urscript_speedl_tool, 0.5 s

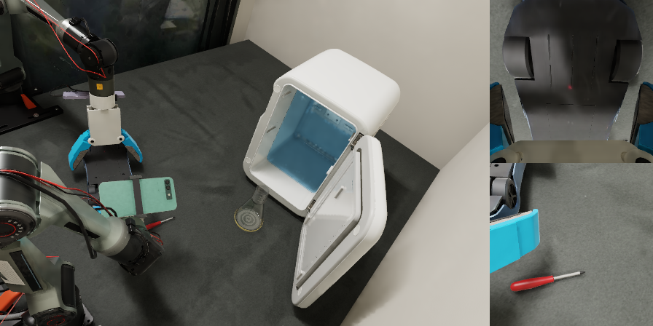R -132 733 515, -30 64 71, 92 -2 40, 157. L -189 750 648, 9 98 -20, 91 0 41, 157. Camera 786, 19 69 70, 96 -27 0

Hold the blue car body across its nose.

speedl(in_tool([0.000, -0.002, 0.000, 0.00, 0.00, 0.00]), a=5) # right
rq_move(0) # right
speedl(in_tool([0.000, 0.000, 0.000, 0.00, 0.00, 0.00]), a=5) # left
rq_move(0) # left
